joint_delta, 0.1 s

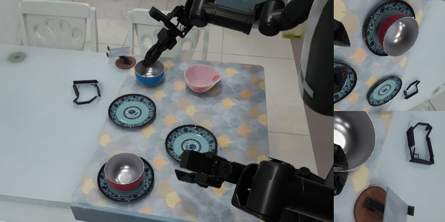R joints -30 -20 0 -71 7 51 43, 623 -338 48, 61 29 -74, 33 -94 -9, 6. L joints 15 25 24 -126 73 69 6, 407 226 130, 64 -49 -59, -15 -83 53, 31. Camera 343 879 995, 11 -70 -70, -99 -15 0

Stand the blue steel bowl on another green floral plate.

R497499501499500502501494 L500500500500500500500501
